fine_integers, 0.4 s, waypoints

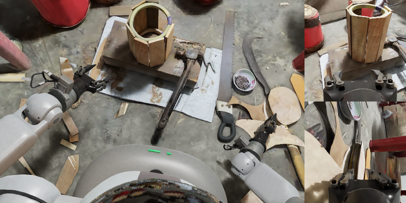R 455 -427 53, 81 -41 -42, 33 -28 90, 29. L 429 275 265, 72 -28 -64, -35 -93 1, 70. Camera 118 19 1265, 23 5 -97, 22 -98 0
45540,-42687,5267,18375,9987,7600,2908,42876,27512,26454,26678,-4851,12446,6953

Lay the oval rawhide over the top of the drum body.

47480,-43846,4220,18337,10016,7591,2834,42860,27505,26437,26669,-4859,12465,7032
